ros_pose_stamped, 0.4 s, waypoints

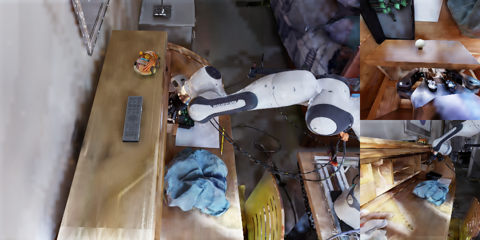R 776 -362 192, 56 -7 -82, 2 100 -8, 19. Camera 701 466 1209, 0 -62 -79, -100 -2 1
pose: {position: {x: 0.7764, y: -0.3622, z: 0.1921}, orientation: {x: -0.004, y: 0.955, z: -0.038, w: 0.294}}
gripper: {position: 0.0186}

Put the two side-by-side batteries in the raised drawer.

pose: {position: {x: 0.7822, y: -0.3601, z: 0.1973}, orientation: {x: -0.012, y: 0.951, z: -0.035, w: 0.307}}
gripper: {position: 0.0000}
